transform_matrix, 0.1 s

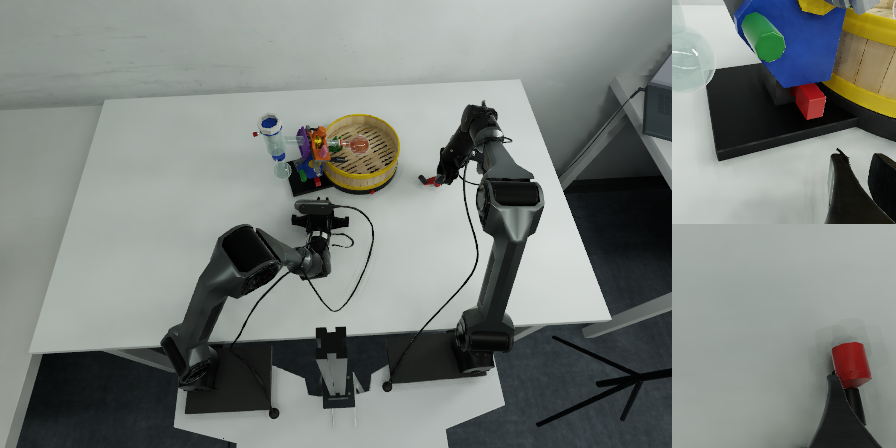R 439 -310 54, 3 15 -99, -95 31 2, 35. L 386 13 34, 94 -11 -33, -11 -99 1, 15. Camera -144 -4 924, 46 -1 -89, -6 -100 -1
right matrix: -0.312 -0.949 0.034 0.439 -0.937 0.313 0.152 -0.310 -0.155 0.016 -0.988 0.054; gripper: 0.035
left matrix: 0.329 -0.114 0.937 0.386 -0.027 -0.993 -0.112 0.013 0.944 0.012 -0.330 0.034; gripper: 0.015

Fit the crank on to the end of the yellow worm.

right matrix: -0.309 -0.950 0.048 0.442 -0.938 0.312 0.153 -0.307 -0.161 0.002 -0.987 0.036
left matrix: 0.329 -0.114 0.938 0.386 -0.027 -0.993 -0.111 0.013 0.944 0.012 -0.330 0.034; gripper: 0.016
